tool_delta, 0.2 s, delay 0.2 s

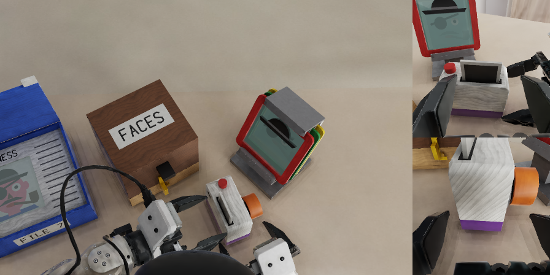R 70 828 236, -45 34 83, 88 1 47, 80. L 11 752 245, 87 20 45, 46 1 -89, 61. Camera 859, 1 89 45, 100 -1 0

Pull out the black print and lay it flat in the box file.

R505506497490499503501 L498490503491499501501
